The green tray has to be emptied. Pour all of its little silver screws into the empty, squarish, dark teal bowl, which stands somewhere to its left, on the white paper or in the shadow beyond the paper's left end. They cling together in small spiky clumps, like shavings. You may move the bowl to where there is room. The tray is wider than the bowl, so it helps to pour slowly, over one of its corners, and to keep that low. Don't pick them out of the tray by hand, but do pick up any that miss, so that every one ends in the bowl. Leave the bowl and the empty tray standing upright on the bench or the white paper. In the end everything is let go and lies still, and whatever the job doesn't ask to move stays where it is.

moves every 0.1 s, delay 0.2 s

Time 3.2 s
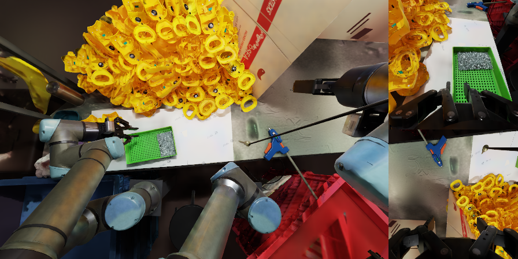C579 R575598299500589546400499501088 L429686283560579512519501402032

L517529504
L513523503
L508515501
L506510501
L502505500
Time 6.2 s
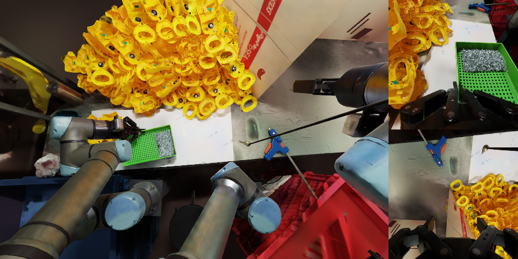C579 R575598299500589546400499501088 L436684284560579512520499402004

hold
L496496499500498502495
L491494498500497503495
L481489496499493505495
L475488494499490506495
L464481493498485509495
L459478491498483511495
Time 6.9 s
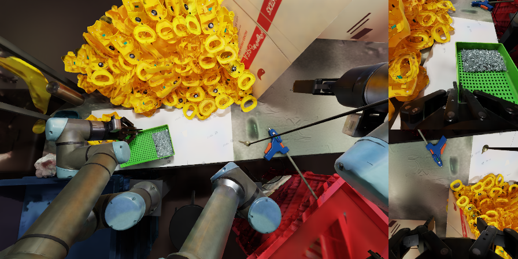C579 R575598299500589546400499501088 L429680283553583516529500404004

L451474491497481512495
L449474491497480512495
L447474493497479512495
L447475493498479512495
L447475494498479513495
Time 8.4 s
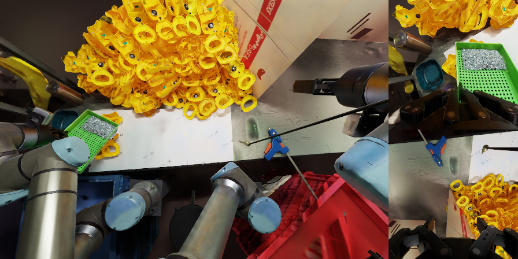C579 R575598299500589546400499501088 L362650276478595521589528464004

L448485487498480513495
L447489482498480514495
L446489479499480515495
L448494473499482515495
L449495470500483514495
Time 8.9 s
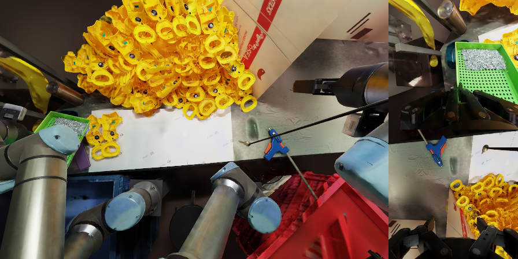C579 R575598299500589546400499501088 L336644269451587506587550494004

L457500471500486511495
L463501473501488510495
L474503479501492507495
L481503483501494505495
L491502492500497502495
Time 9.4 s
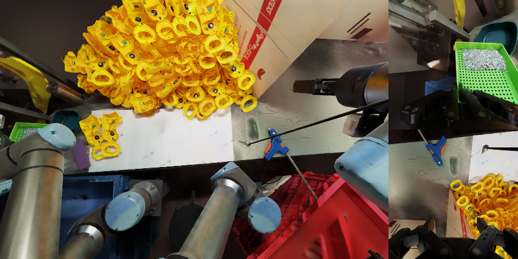C579 R575598299500589546400499501088 L320643258438578497578562510004

L496501496
hold
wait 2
L500500504497500501495
L500499507495500502495
L502497515492500504495
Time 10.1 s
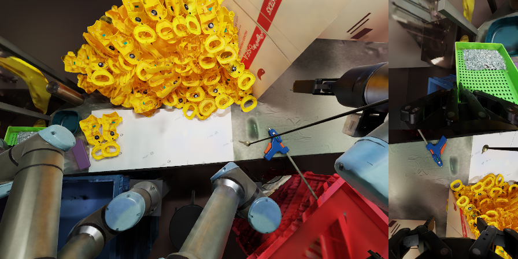C579 R575598299500589546400499501088 L318644256436577495576564512004

L503495518490500506495
L506495521487501507495
L507495520487501508495
L507496518488501507495
L507496517489501507495
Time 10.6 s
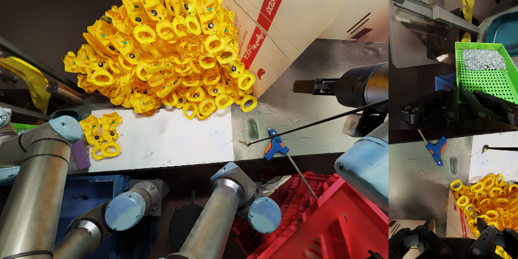C579 R575598299500589546400499501088 L320642264430569483570571500004

L506497515490502506495
L507497514491502506495
L506496513492502505495
L506495514492502505495
L506496514491503506495
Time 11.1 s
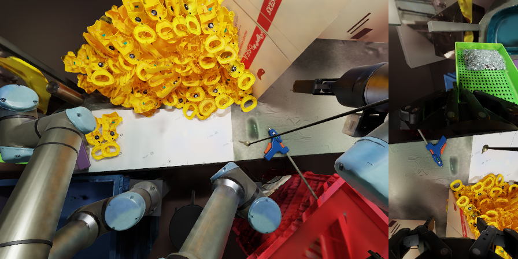C579 R575598299500589546400499501088 L323641271422558475562577486004

L507497514491503506495
L507498514491503506495
L507499514492503506495
L507500514492503506495
L507501514492503506495
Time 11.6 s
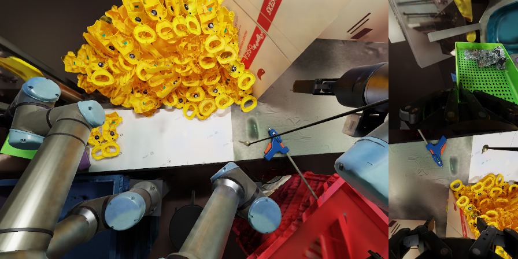C579 R575598299500589546400499501088 L326640277416546472553580473004

L507502514492503506495
L508502514492504506495
L508502514492504506495
L508502513492504506495
L508502513492504506495
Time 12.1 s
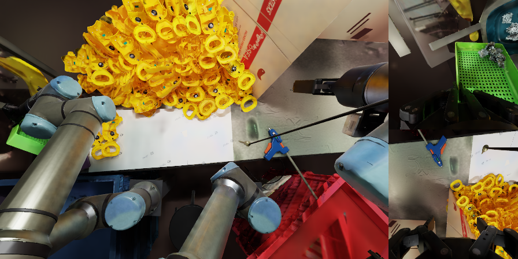C579 R575598299500589546400499501088 L330640282411536471545581462004

L509501513493504506495
L510501514493504506495
L510501513493504506495
L511502513492504507495
L511502512493505507495
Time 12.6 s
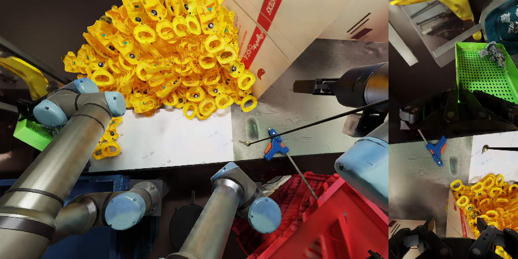C579 R575598299500589546400499501088 L334641288406522474533579449004

L511503513493505507495
L511503512493505507495
L512504512492505507495
L514504512493506508495
L514506511493507508495
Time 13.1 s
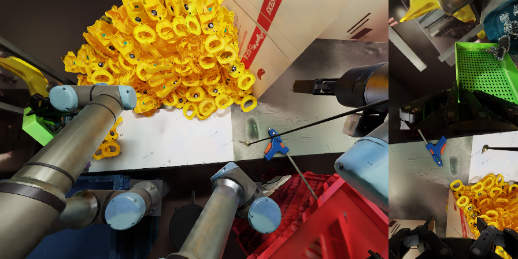C579 R575598299500589546400499501088 L340642293403509479520576438004

L515506511493507508495
L514507509493506507495
L513506508493506507495
L509505505495504506495
L507503504497504504495
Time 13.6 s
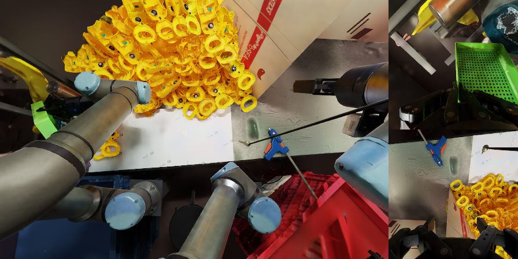C579 R575598299500589546400499501088 L345645297401496488506571430004

L503502502
L502501501
hold
hold
hold
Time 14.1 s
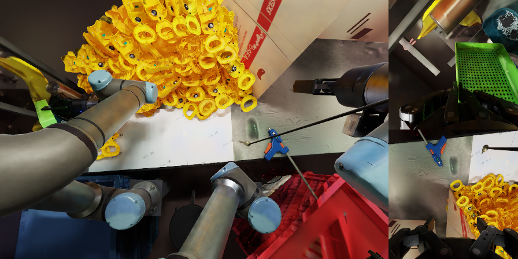C579 R575598299500589546400499501088 L347646298401493492501570428004

L502498499499500499495
L504495499498500497495
L509489499497502494495
L513485499497503491495
L518482498497504487495
L521480497496504485495
L526480496495505481495
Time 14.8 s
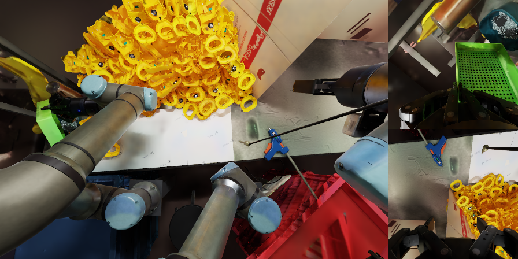C579 R575598299500589546400499501088 L352640298400505495507566425004

L530481496495506479495
L536486495495507474495
L539490494495507471495
L543498494495507469495
L545503493496507468495
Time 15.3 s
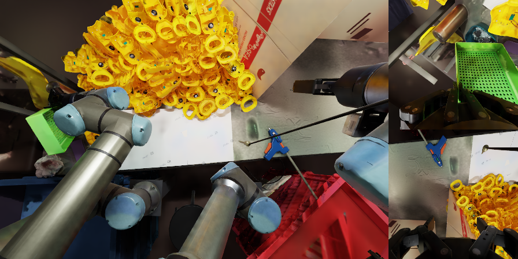C579 R575598299500589546400499501088 L366634296407537502520555419004

L547511494498507468495
L548515493499507467496
L548523493499507467495
L548526493500507467495
L547533493500507467495
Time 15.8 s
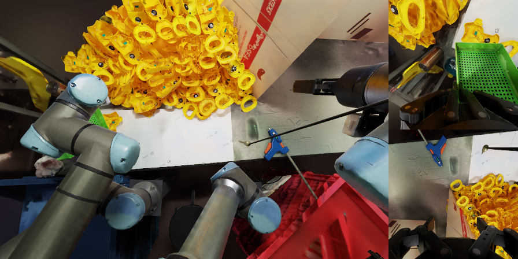C579 R575598299500589546400499501088 L389641292442581508535533413004

L548535493501507467495
L547540493501508467495
L547541493502508467496
L545544493503508468495
L545545494503508468496
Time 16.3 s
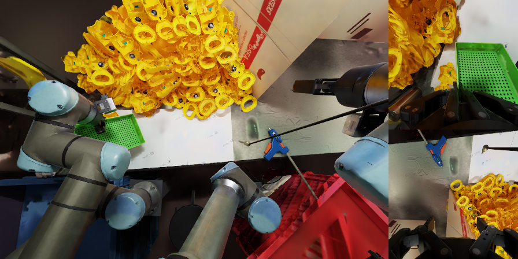C579 R575598299500589546400499501088 L409656289486598512537516409004

L543548494503508468495
L541549494503509468495
L537550494503509469495
L533550495504510470495
L525545496503508476495
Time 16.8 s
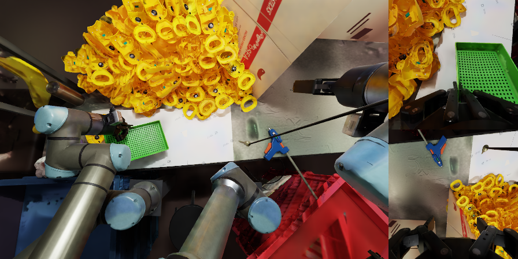C579 R575598299500589546400499501088 L430680285542590514528502404004

L518540496503506481495
L510529498501503490495
L505523498501502495495
L501512500
L500509499
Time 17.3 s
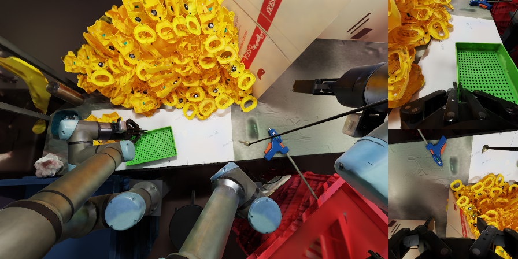C579 R575598299500589546400499501088 L436694284561578512521499402004

L500503500
hold
hold
hold
L500500500499500500535
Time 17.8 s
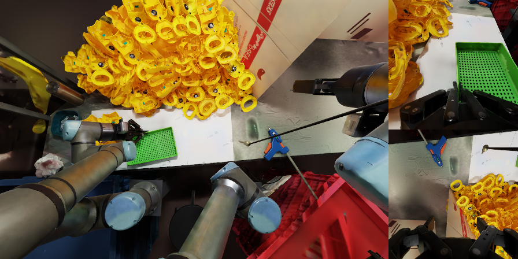C579 R575598299500589546400499501088 L436696284562578512520499402004

L500500500499500500535
L499495500500500500535
L498491500501500500525
L495482500501501500511
L493476501
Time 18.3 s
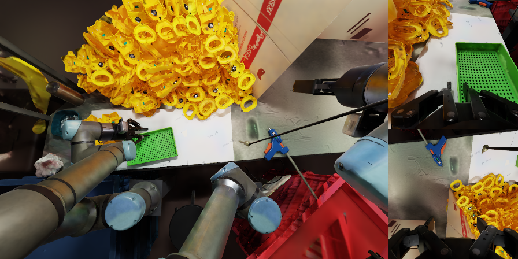C579 R575598299500589546400499501088 L436694284562578511520499402039

L484467505502507502500
L477465507503511504500
L464464512506519507500
L458467513507523508500
L451467517508527510500
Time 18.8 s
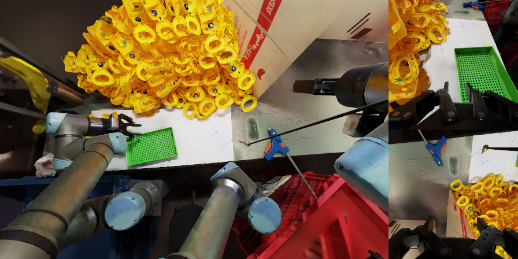C579 R575598299500589546400499501088 L428682286560580507508502400039

L450468517508528510500
L448469518508529510500
L448469518508529510500
L449469518508529510500
L449469517508528510500
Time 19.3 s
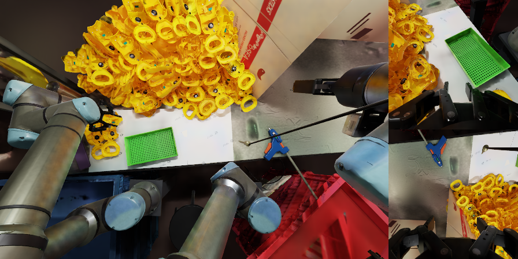C579 R575598299500589546400499501088 L403666295545589493459514410039

L449469517508529510500
L448469517508529510500
L448469518508529510500
L448470518508528510500
L453472517507526509500
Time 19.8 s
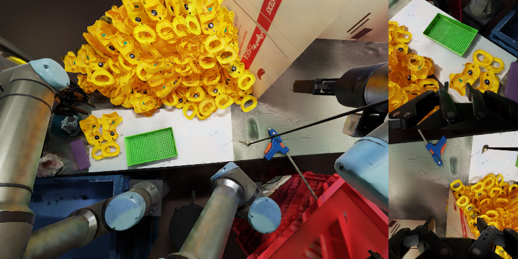C579 R575598299500589546400499501088 L380651304526596490421515440039

L458475515506524508500
L470482510504517506500
L478488507503512504500
L490495503501505502500
L495498502
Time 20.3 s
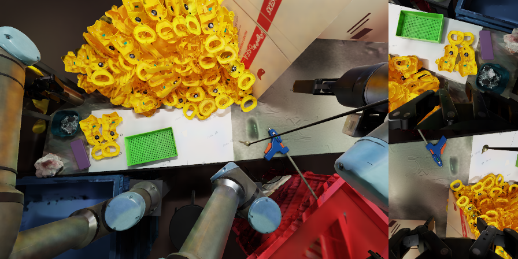C579 R575598299500589546400499501088 L366643309514599492407510466039

hold
hold
hold
hold
hold
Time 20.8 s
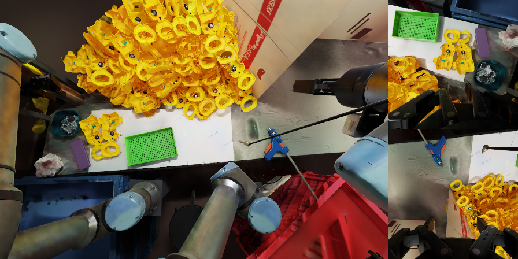C579 R575598299500589546400499501088 L365642310513599492406510467039

hold
hold
hold
hold
hold
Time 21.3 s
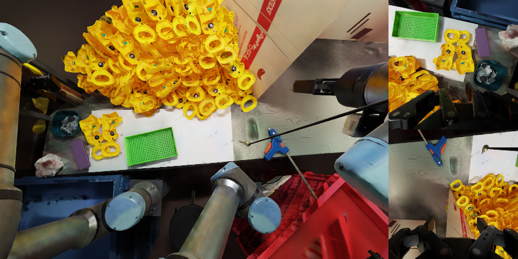C579 R575598299500589546400499501088 L365642310513599492406510467039

hold
hold
hold
hold
hold
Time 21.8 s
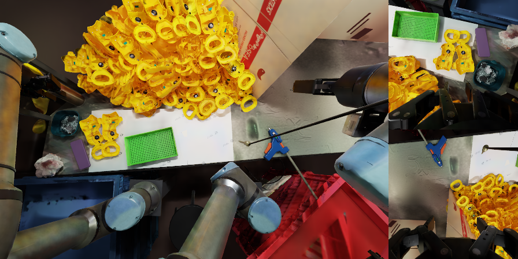C579 R575598299500589546400499501088 L365642310513599492406510467039

done
